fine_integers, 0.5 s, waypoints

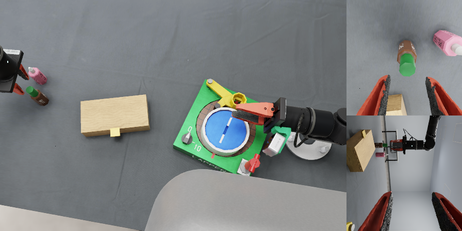R 386 -50 202, 1 100 0, 0 0 100, 43. L 411 504 121, 0 0 -100, 100 5 0, 37. Camera 160 73 787, 31 4 -95, 13 -99 0
38573,-4952,20226,158,22108,22209,4337,41094,50425,12123,-21644,-22765,-73,3653

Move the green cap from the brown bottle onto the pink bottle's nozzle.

38570,-4938,20234,162,22106,22217,4374,41014,50733,8491,-22735,-21725,-121,3580
